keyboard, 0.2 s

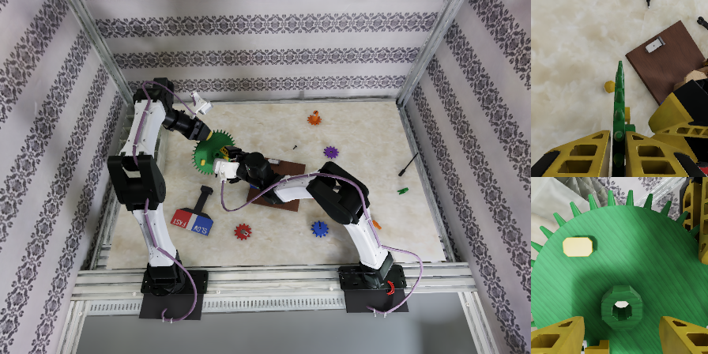R -155 826 552, -79 17 59, 28 -75 59, 47. L -196 762 604, 62 76 18, 61 -33 -72, 7. Camera 957, -1 87 50, 100 1 0

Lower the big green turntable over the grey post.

R> a6 f1 w5 L> x7
